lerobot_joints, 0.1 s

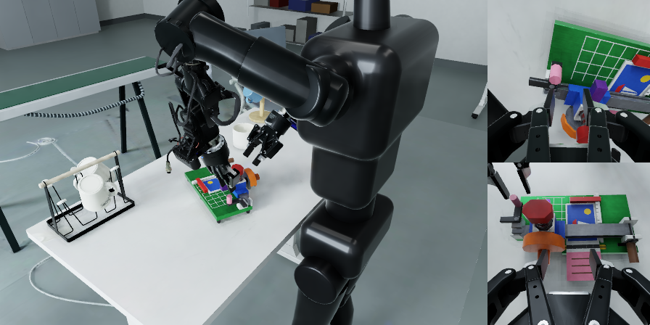R joints 68 -29 -12 106 79 -15 17, 313 -24 114, 30 60 -74, 89 -46 -1, 59. L joints -109 20 57 -98 -74 0 19, 288 127 108, -5 -32 -95, 98 -21 2, 35. Camera -257 801 704, 50 -69 -52, -81 -59 0
{"right_j1.pos": 67.6, "right_j2.pos": -29.3, "right_j3.pos": -12.2, "right_j4.pos": 106.0, "right_j5.pos": 79.2, "right_j6.pos": -14.9, "right_j7.pos": 16.8, "right_grip.pos": 67, "left_j1.pos": -109.0, "left_j2.pos": 20.0, "left_j3.pos": 57.4, "left_j4.pos": -98.4, "left_j5.pos": -74.3, "left_j6.pos": -0.4, "left_j7.pos": 19.3, "left_grip.pos": 40}

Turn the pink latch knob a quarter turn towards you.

{"right_j1.pos": 63.4, "right_j2.pos": -30.4, "right_j3.pos": -12.5, "right_j4.pos": 110.0, "right_j5.pos": 73.2, "right_j6.pos": -7.1, "right_j7.pos": 20.1, "right_grip.pos": 66, "left_j1.pos": -106.5, "left_j2.pos": 22.6, "left_j3.pos": 58.5, "left_j4.pos": -101.5, "left_j5.pos": -75.9, "left_j6.pos": -0.1, "left_j7.pos": 14.5, "left_grip.pos": 41}
